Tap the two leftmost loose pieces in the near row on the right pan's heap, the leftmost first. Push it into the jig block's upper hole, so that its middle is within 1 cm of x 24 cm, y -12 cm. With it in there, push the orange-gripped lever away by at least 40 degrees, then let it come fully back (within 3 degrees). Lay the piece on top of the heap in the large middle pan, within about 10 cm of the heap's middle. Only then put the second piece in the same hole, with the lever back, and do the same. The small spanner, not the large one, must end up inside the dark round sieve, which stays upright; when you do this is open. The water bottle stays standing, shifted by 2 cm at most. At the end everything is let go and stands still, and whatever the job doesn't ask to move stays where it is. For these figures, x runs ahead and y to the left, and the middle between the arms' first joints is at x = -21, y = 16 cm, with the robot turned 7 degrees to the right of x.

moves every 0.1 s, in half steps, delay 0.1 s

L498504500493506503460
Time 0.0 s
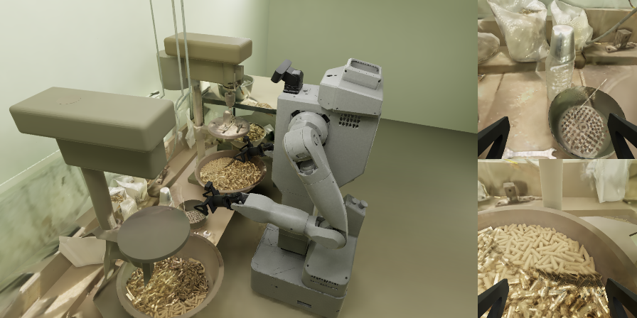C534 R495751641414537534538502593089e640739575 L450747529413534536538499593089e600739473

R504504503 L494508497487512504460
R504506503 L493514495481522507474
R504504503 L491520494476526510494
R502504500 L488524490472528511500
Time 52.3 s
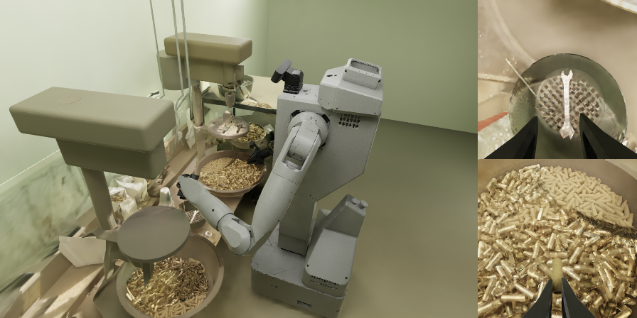C534 R511757622422562508510500599008e662721625 L435768557499589546597513478038e508727451

R452514485e453534500
R464516496e464520508
R472522497
R478528498
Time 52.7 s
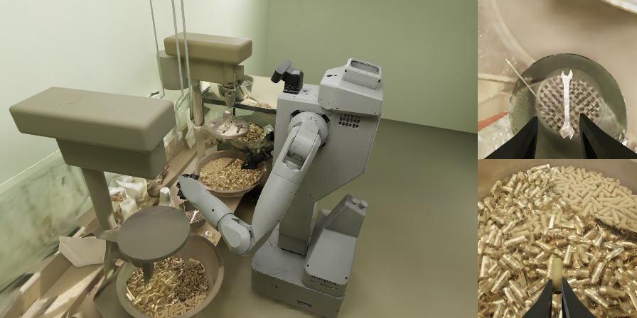C534 R502762618422562508511500599008e653728624 L435768557499589546597513478038e508727451

R480520499
R482514499
R487508496
R490508498
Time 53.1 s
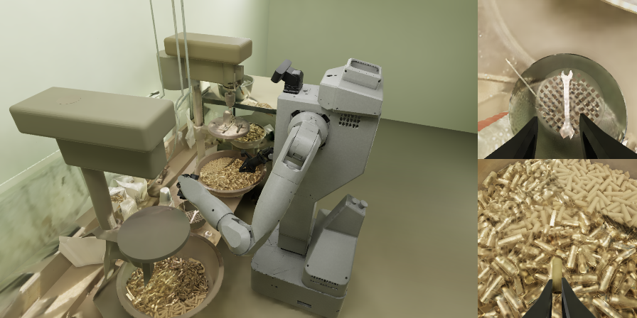C534 R499767618422562508511500599008e650730624 L435768557499589546597513478038e508727451

R492512501
R492514501
R492512499
R492508497e492502509
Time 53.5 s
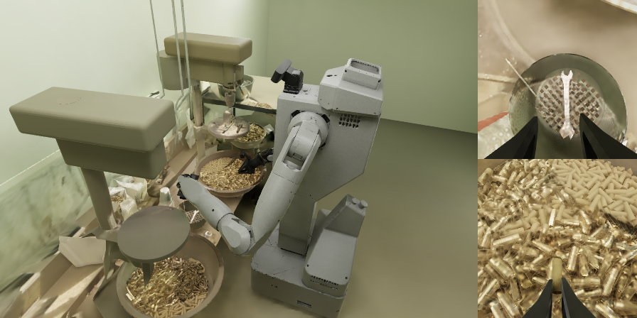C534 R498770618422562509511500599008e649731624 L435768557499589546597513478038e508727451

R494502499e494500509
R496498501
R497498504500500500515
R497498504500500500515
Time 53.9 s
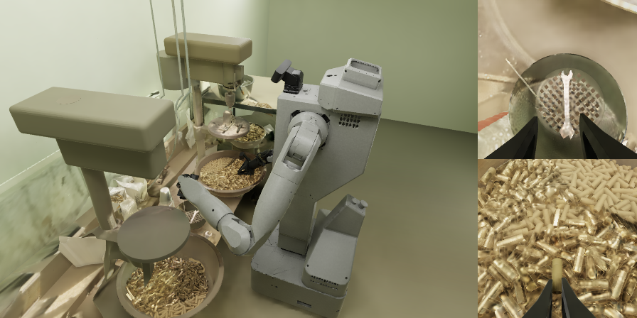C534 R498770617422562508511500599009e648731624 L435768557499589546597513478038e508727451

R497498504500500500512
hold
hold
hold
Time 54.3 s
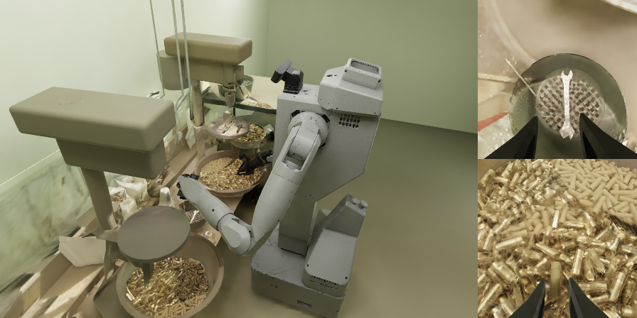C534 R497770617422561508511501599022e648731624 L435768557499589546597513478038e508727451

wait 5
R508478499
R516458499
R534436514
R550434527
R564438550
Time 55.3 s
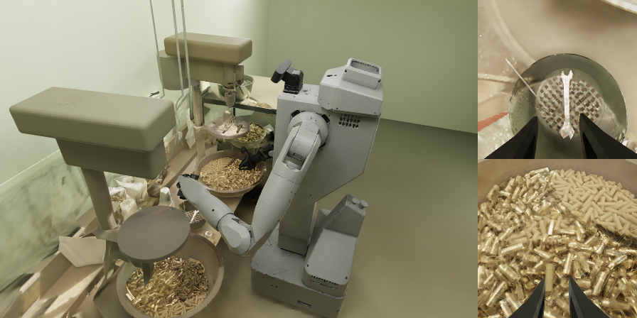C534 R500760620421561509512501599022e652728626 L435768557499589546597513478038e508727451

R569446559
R572454563
R570456563
R559464555e558426530
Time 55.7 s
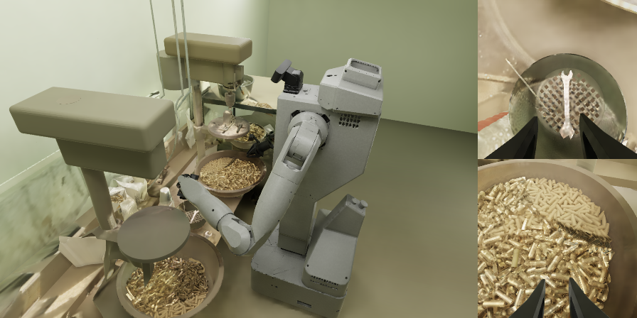C534 R513748635421561509512500599022e664715633 L435768557499589546597513478038e508727451

R548472549e545440520
R541476544
R526488523
R522490526
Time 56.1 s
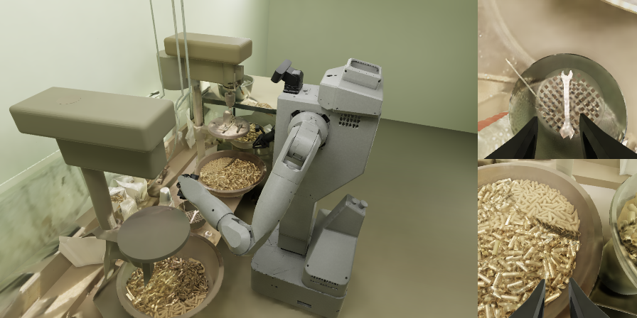C534 R521741647422561510512499599022e672704637 L435768557499589546597513478038e508727451

R523484543e518492481
R527476566e517496474
R520496534
R518500534
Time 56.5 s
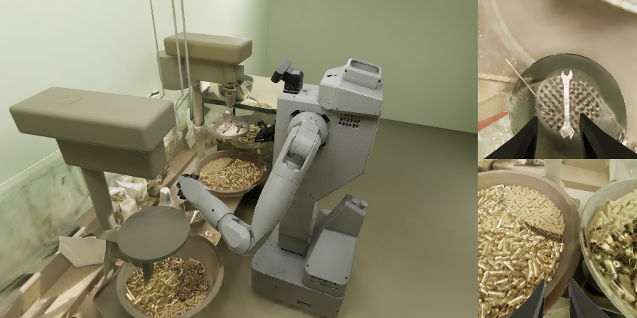C534 R524735657421560509511500599022e675702636 L435768557499589546597513478038e508727451

R520490550e503506484
R522484573e501512482
R513496543
R511494541500502498500
